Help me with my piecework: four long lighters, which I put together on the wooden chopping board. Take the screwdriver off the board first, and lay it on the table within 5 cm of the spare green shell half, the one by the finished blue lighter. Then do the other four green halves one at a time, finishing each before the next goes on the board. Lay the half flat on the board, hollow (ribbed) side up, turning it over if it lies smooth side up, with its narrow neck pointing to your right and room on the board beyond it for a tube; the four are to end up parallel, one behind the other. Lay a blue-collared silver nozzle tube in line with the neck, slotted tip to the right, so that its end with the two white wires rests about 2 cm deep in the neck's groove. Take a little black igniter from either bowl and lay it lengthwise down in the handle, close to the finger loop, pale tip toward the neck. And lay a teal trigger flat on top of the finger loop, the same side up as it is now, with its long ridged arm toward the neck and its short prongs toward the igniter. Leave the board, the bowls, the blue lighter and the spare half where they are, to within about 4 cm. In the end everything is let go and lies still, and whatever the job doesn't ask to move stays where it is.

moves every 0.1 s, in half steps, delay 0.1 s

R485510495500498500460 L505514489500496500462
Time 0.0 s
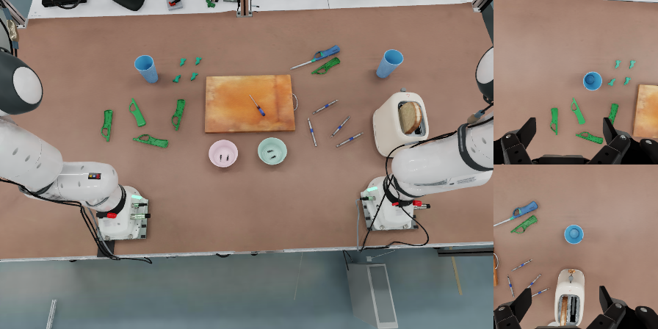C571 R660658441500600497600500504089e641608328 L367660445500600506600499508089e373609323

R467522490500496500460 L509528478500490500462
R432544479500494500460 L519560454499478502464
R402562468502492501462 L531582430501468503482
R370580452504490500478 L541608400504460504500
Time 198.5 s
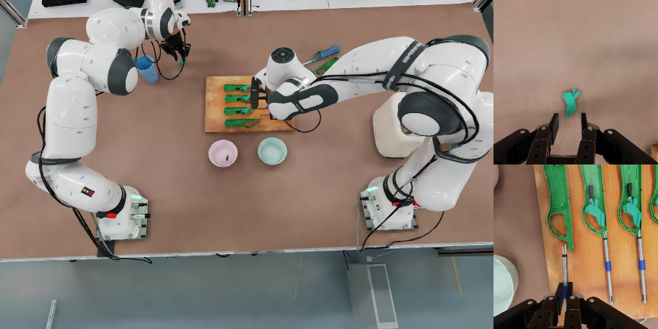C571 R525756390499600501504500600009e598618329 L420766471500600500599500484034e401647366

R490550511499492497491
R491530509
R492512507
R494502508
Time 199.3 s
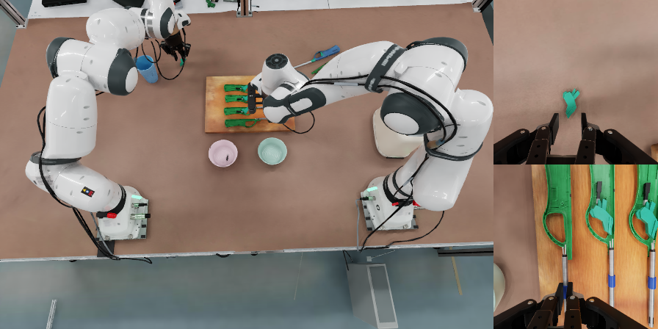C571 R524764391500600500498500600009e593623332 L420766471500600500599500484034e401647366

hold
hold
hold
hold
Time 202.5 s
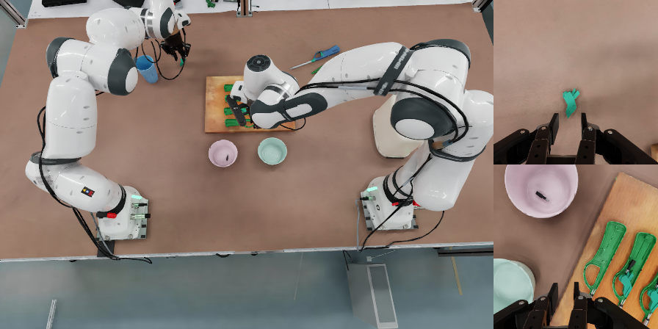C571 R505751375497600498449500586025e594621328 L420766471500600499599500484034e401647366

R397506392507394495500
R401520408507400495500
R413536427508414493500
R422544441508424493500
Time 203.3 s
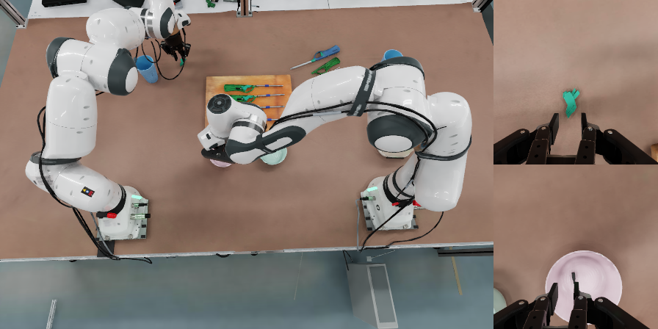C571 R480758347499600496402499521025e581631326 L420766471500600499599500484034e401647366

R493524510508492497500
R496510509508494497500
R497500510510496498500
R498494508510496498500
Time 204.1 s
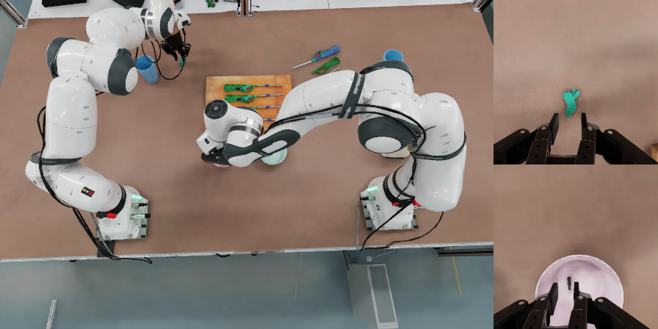C571 R478763347500600498401500515025e578634327 L420766471500600499599500484034e401647366

hold
R504498502
R505498503
R505498503
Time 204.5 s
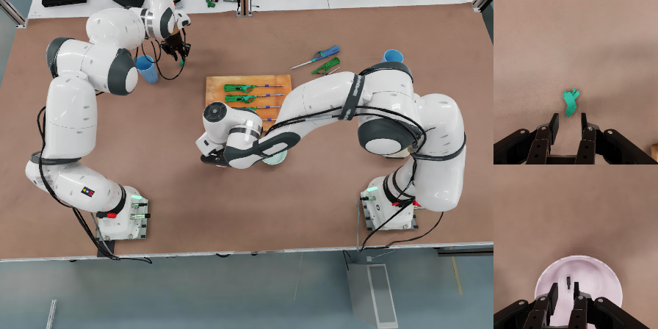C571 R478763347500600500401500515025e578634326 L420766471500600499599500484034e401647366

R504498502
hold
hold
hold
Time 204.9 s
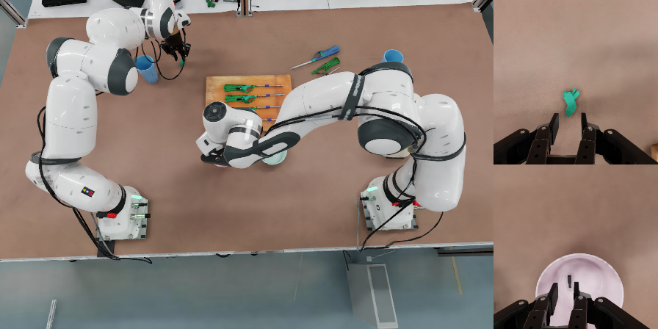C571 R479763348501600500401501515025e578635326 L420766471500600499599500484034e401647366

R502518501500498500500
R505538503500496500500
R505550503
R504560502
R499548502
R496534503
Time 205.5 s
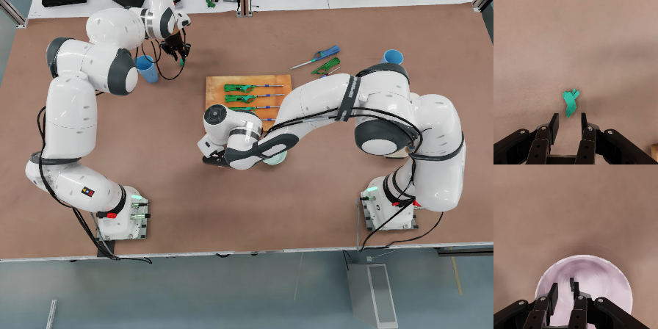C571 R480767348502600501401502515025e576636327 L420766471500600499599500484034e401647366

R495518502
R494510504
R495506502
R497506501
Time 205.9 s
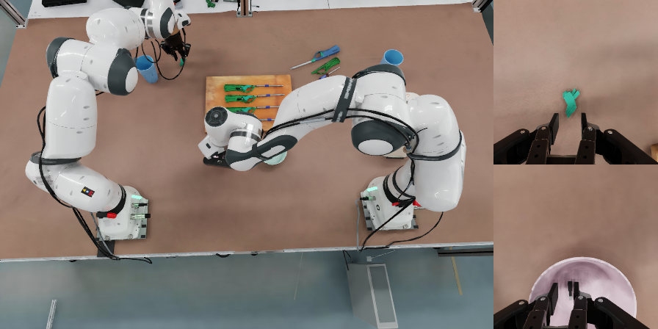C571 R479770348501600501401501515025e575638327 L420766471500600499599500484034e401647366

R499506502
hold
R502502501497498501475
R502498501497498501475
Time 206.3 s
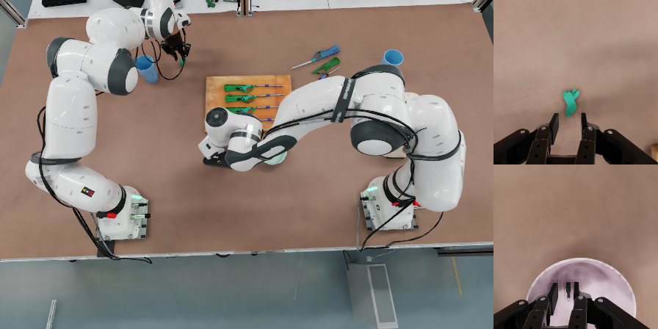C571 R479771348501600501401501514025e575638327 L420766471500600499599500484034e401647366

R502498501497498501476
R501496498497500501492
R501496494497500501495
R500496491498500499495
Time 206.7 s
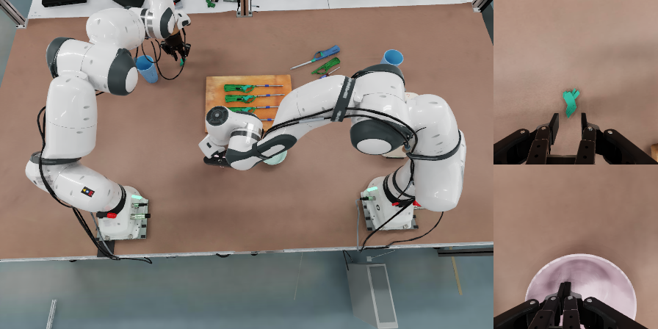C571 R479771349500600500401500513005e575638328 L420766471500600499599500484034e401647366

R501478494498500499495
R502460496
R506422510500512500495
R511386523500524500495
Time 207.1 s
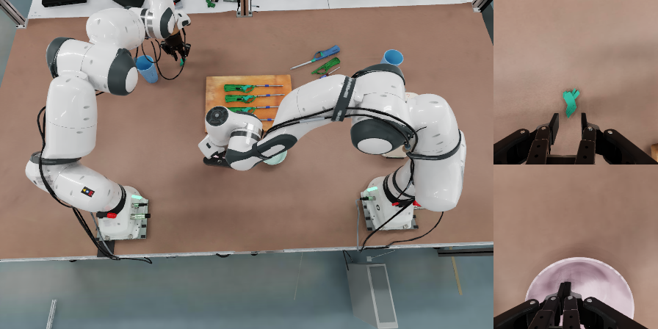C571 R479770348500600500401500513005e576637328 L420766471500600499599500484034e401647366

R525378557499564497495
R538384584497598496495
R549418612496624498495
R551452624496638498495
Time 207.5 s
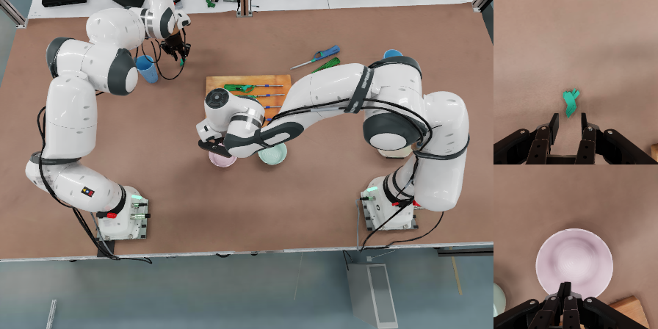C571 R480755357499600501409499542005e581632328 L420766471500600499599500484034e401647366

R551484622496640498495
R546502613496636498495
R535520591496620498495
R524534577496604500495
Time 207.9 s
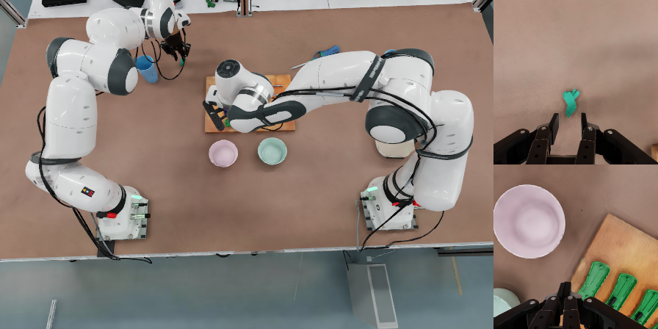C571 R488751378500600501456499590005e584630331 L420766471500600499599500484034e401647366

R510554552496576500495
R498568535497552501495
R488564519499532502495
R483554507499520502495
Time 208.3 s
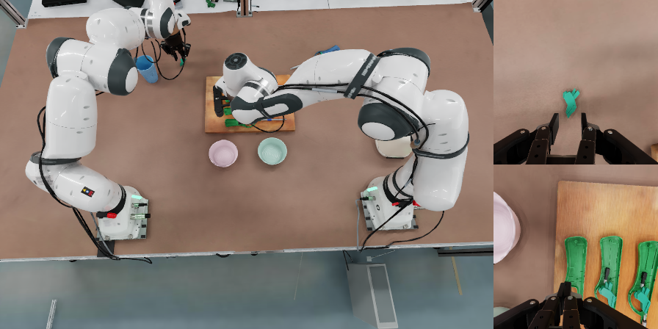C571 R493758386501600500491500600005e582633333 L420766471500600499599500484034e401647366

R480532504499512502495
R481512502499510502495
R481498502499508502495
R482494500499508502495
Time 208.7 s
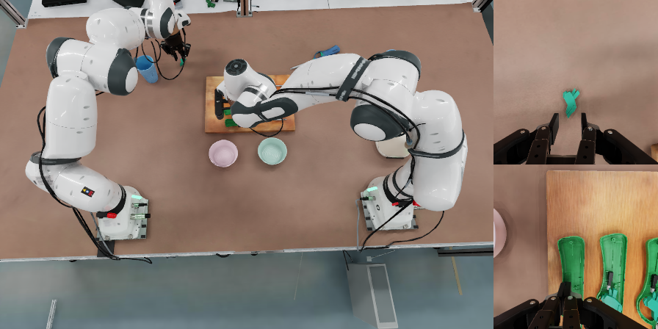C571 R493765387501600500494500600005e580636335 L420766471500600499599500484034e401647366

R482494500499508502495
R485496499497508501495
R489498499
R494500499
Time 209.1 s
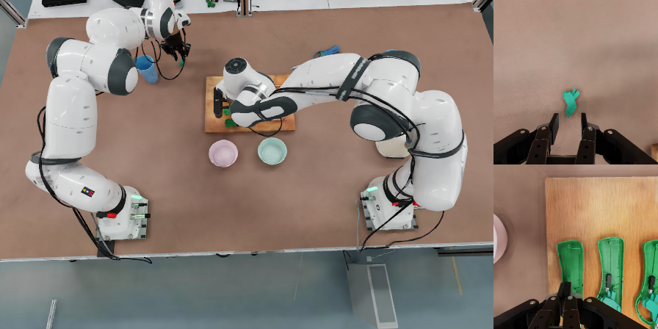C571 R491764387499600500497500600005e580636335 L420766471500600499599500484034e401647366

hold
hold
hold
hold
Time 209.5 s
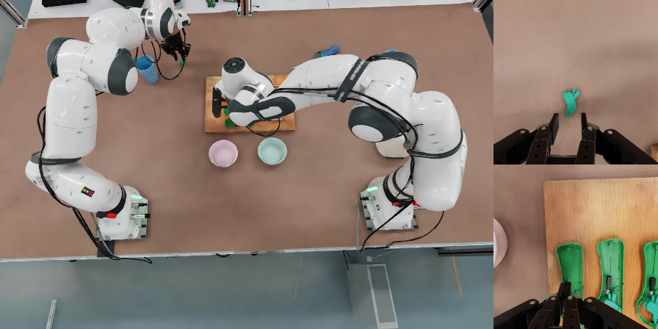C571 R491764387500600499498501600005e579637334 L420766471500600499599500484034e401647366

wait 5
R501504498 L501518507
R503510499500498500495 L502534514
R503510499 L502544514
R503510499 L503552517
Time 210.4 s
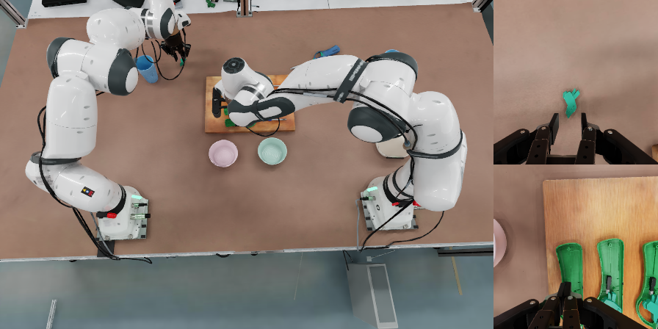C571 R491764387500600499498501600005e579637334 L420767471500600499599500484034e401648366

R501508498 L504542515
R500506500 L505530516
R500504500 L507518517
L508510515
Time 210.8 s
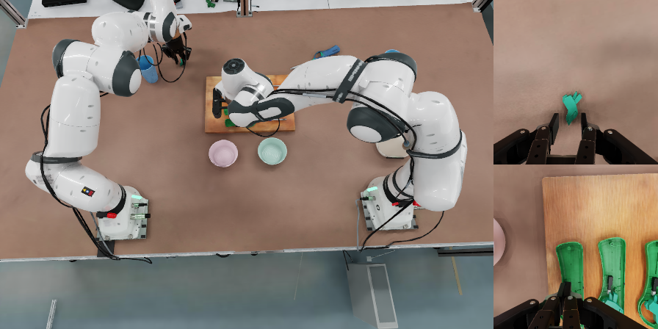C571 R491765387501600499498501600005e578637334 L420772471498600498599501484034e402651368

L506508514
L507508513
R498500499502498501514 L505510512
R500500500502498501509 L504510509
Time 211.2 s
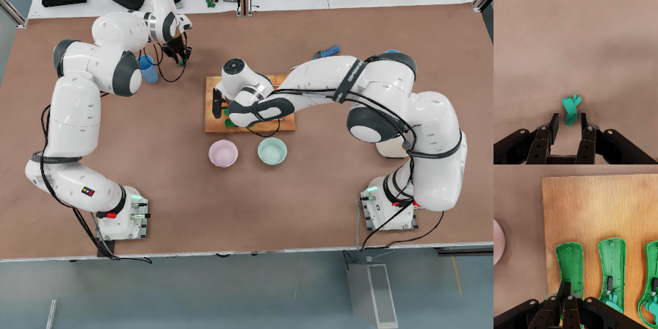C571 R491765387501600499498501600005e578638334 L420772472499600499599501484034e401651368

R501500498500498500509 L504506506501500498466
L504502502501500498466
R503480499 L504498502501500498468
R503458499 L503496499501500498484
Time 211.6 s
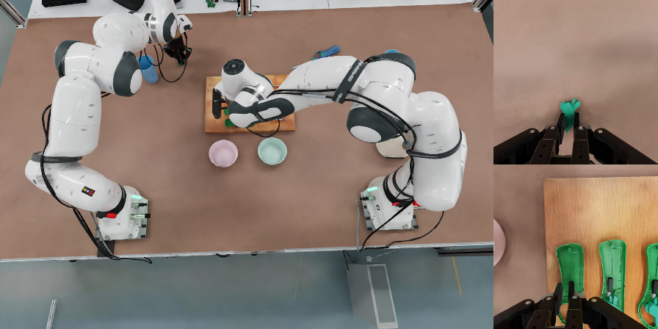C571 R491765387500600500497500600014e578637334 L420773473499600499599501484016e401653369

R506408501 L501496498501500498484
R511362501 L502496496498500499484
R536316500501504498500 L500476496
R559290503501508498500 L500456496
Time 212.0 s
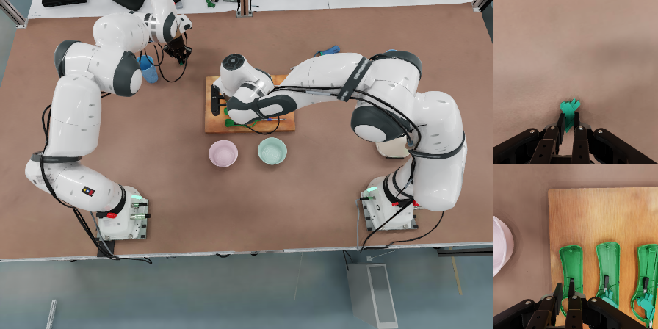C571 R489757387499600499497501600014e581634333 L420773474500600500599500484016e401652369

R605298506502514496500 L511414483498490499490
R645320506502520496500 L519378467497482501490
R687370502503526495540 L551364425496456500490
R715412501501530494540 L580368386495432502490
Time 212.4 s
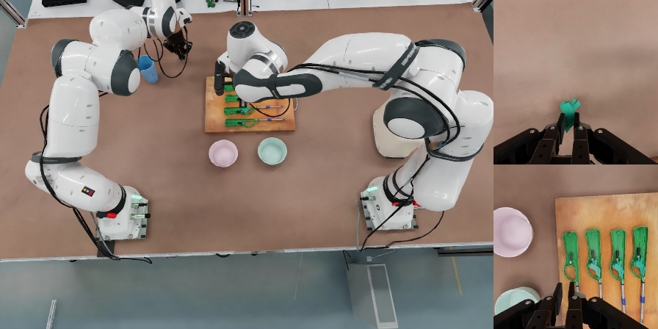C571 R499728389498600499502501600014e595621329 L423764475501600502599499490016e402649366

R733454496501532494540 L607404346495412502490
R738476494500532496540 L622438320494400504490
R732488494502532496540 L622470311495394502490
R725492493504532500536 L618486315496390503490
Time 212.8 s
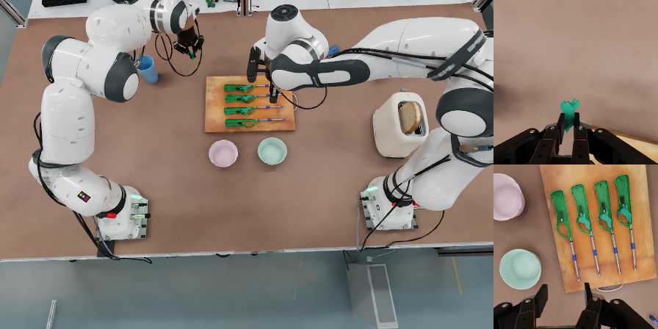C571 R529721391500600498516502599059e615610323 L442750460501600501594499533016e408637354

R703494493504530500524 L611494323497388501490
R684494490504528502511 L608494330498388499490
R650498491504524502500 L608490335500388500490
R623502492506520501500 L609488338500388500490
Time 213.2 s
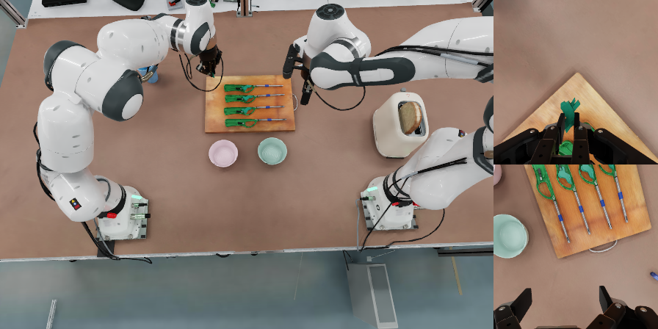C571 R557722392501600497529502596088e633606317 L464750436500600500561500579016e416630340

R581508494506514501500 L611488338500388500490
R552514495506510501500 L612490339500388500490
R529508497505508498500 L605498349500392500490
R519500498505506498500 L598504359500398500490e522488430
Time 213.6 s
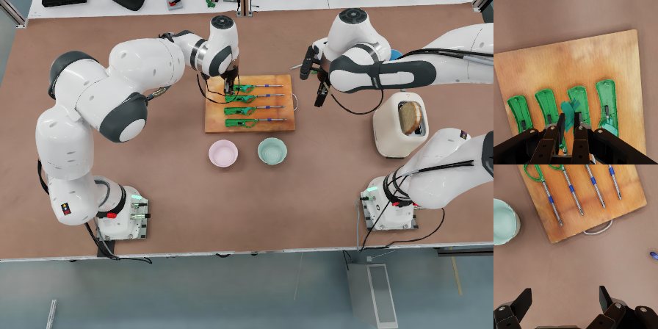C571 R569725391499600498534503594088e641605313 L485750413499600500507500600016e422627328

R514492503505506498500 L581520379501410498490e525498441
R513488505505504498500 L568536400501422498490
R513488505505504498500 L540558433500444500490
R513488505505504498500 L519576462501462503490
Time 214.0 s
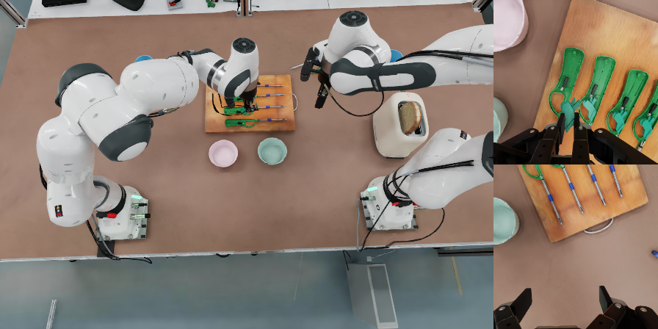C571 R569726390499600498534502594088e641605313 L501753393501600499462501593016e427628320

R513488502 L499574488503478504490e548540475
R509488500 L493564501503488504490e544538475
R508492497 L490538506504494502490
R506496496 L495516506
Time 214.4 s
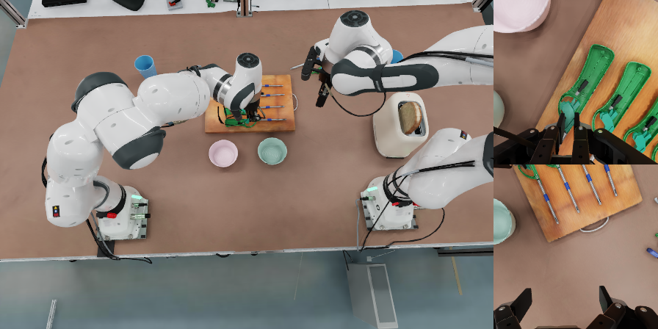C571 R570725391500600500536500593088e642605312 L503763389500600498450502586016e432632317

R504500497 L497500505
L496494507
L495494506
L495496502
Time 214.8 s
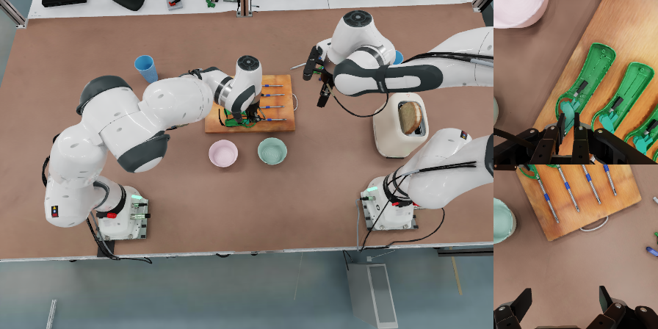C571 R571725391499600500536500593088e644605311 L503764390501600500449501586016e434634316

L496500498
L496502494
L496504496
L493506496
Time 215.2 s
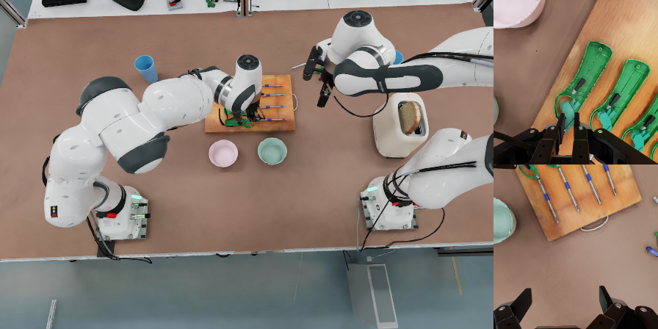C571 R571725390499600500536500593088e644605311 L503764390501600500450500587016e434634316

L492504498
L495502497
L496500498
hold
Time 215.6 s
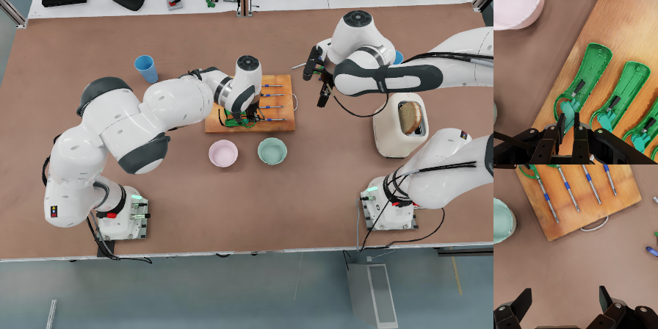C571 R571725390499600500536500593088e644605311 L503764390500600500450500587016e434634316

hold
L497506496
L496514494499502502490
L498514495
L500512496e508508493
L504508497
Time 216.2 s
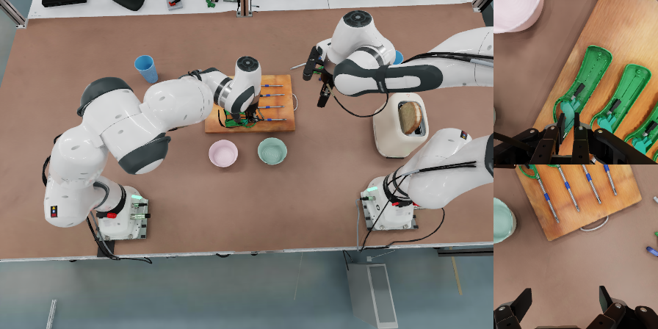C571 R571725390499600500536500593088e644605311 L502766390500600500451500587016e435634315

L503504499
hold
hold
hold
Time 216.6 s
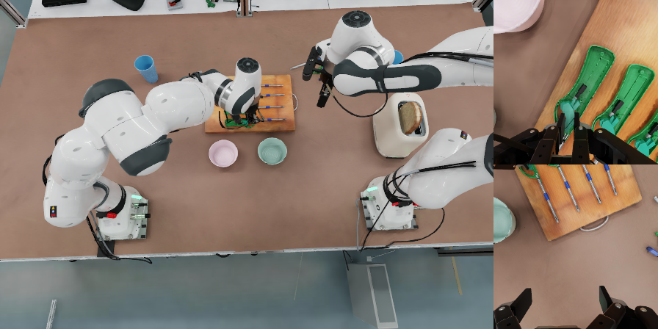C571 R571725391500600500536500593088e643605311 L502766389500600500451500587016e435635315

hold
L502500501500500500514
L502500501500500500514
L504500502500500500514
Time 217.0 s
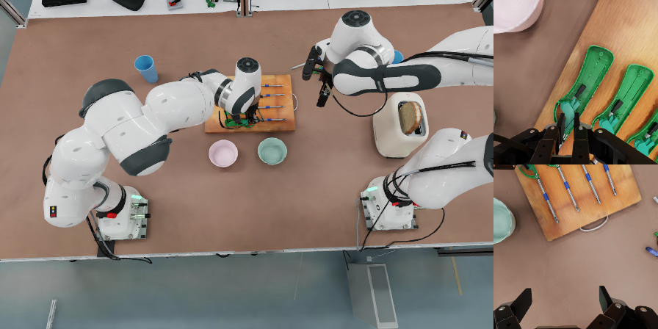C571 R571725391500600500536500593088e643605311 L502766390499600500451500587016e435635315

L504500502500500500505e512510481
L504480502e507502477
L502462501
L504422502
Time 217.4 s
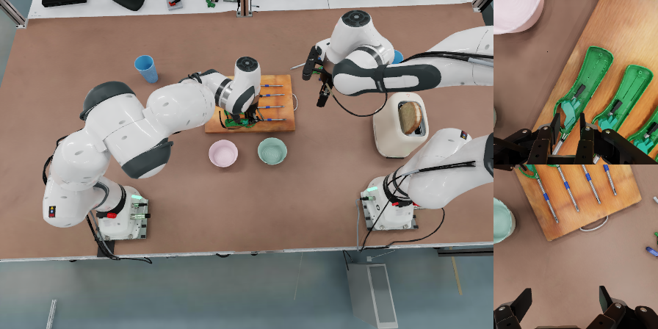C571 R571725391500600500536500593088e643605311 L502766390500600499451501587030e436635313

L504388500
L504346502e447442476
L499312502e436432477
L500298509
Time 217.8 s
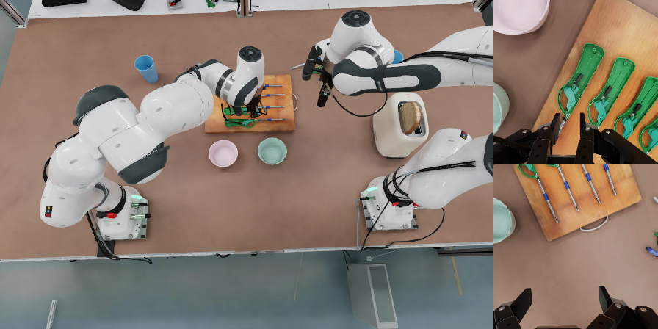C571 R571725391500600500536500593088e643605311 L504751391500600501452499588030e434632309

L504302515
L514334534499494502540
L523366552499494502540
L535420578501494503540e536542545
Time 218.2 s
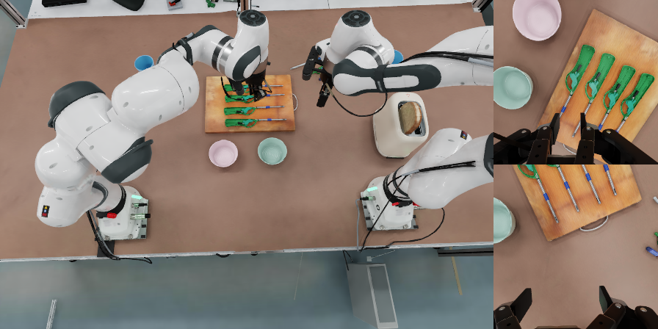C571 R571725391500600500536500593088e643605311 L507726393501600499454501589031e428626307

L544462599504494506540e562576563
L549506603504494506530
L552538600504496509517
L540554576503498508500
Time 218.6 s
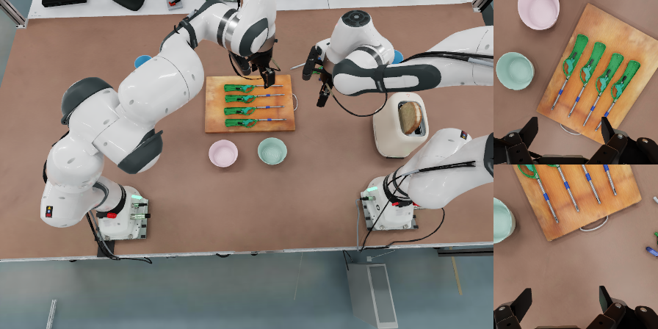C571 R571725391500600500536500593088e643605311 L513713402503600498452503588085e431630313

L524552555502498505500
L510532534
L500510522e512520513
L496494516e503508508
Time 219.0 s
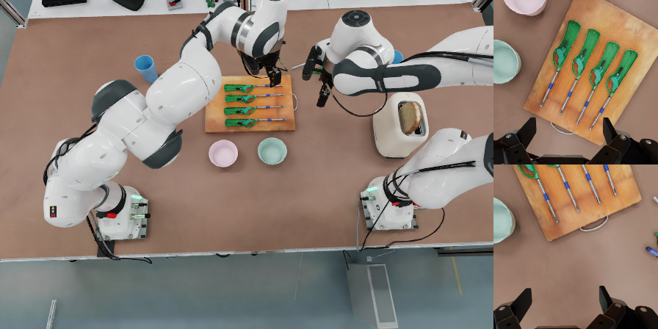C571 R571725391500600500536500593088e643605311 L519722409499600500452500588089e439641319

L492488516
L489492517
L488496514
L489500512
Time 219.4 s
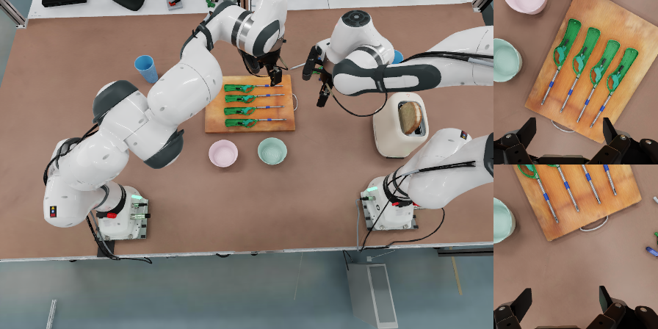C571 R571725391500600500536500593088e643605311 L519721410500600500453501588089e439642320

L493502510
L496502507
L498502504
hold
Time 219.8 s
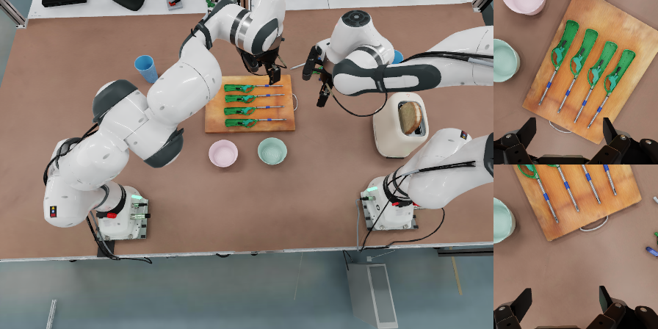C571 R571725391500600500536500593088e643605311 L518720411500600500452500588089e439642320

hold
hold
hold
hold
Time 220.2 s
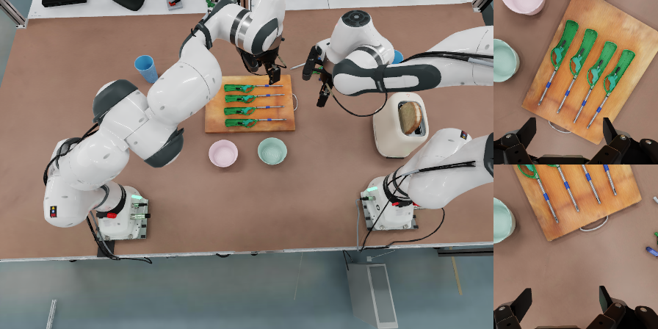C571 R571725391500600500536500593088e643605311 L518721411500600500452500588089e439642320

hold
hold
hold
hold
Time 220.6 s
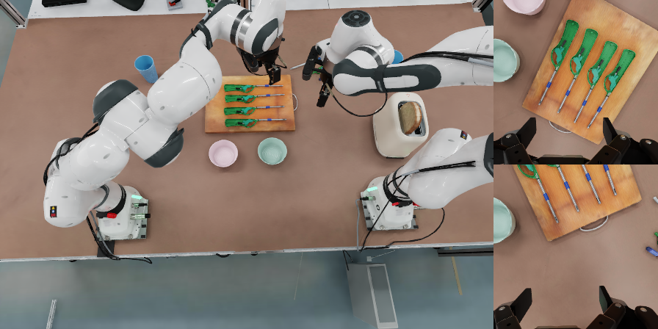C571 R571725391500600500536500593088e643605311 L518721411500600500452500588089e439642320

hold
hold
hold
hold
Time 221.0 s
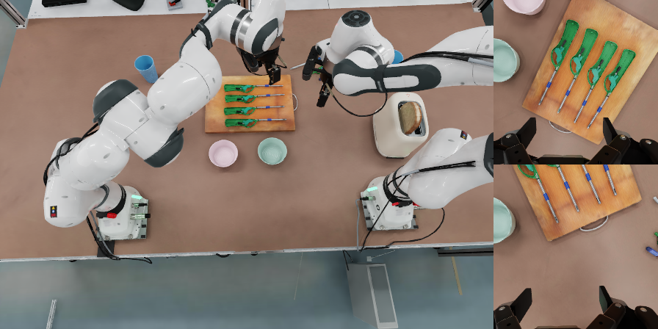C571 R571725391500600500536500593088e643605311 L518721411500600499452500588089e439642320

done
